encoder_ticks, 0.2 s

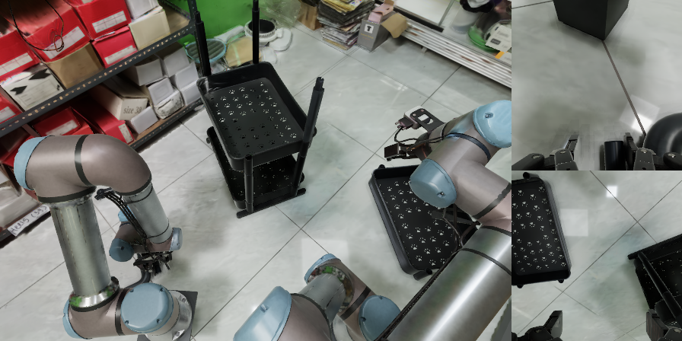R joints 46 -125 111 -94 -71 -42, 375 -359 599, 45 1 -89, -2 100 0, 88. L joints 97 -52 149 -162 -99 -20, 186 415 24, -38 -20 -90, -49 87 1, 49. Camera -97 14 1209, 55 3 -83, 6 -100 0
2566,621,3308,978,1237,1575,88,3153,1456,3740,199,922,1821,49

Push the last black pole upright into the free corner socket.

2566,621,3308,978,1237,1575,88,3143,1449,3708,236,919,1812,49
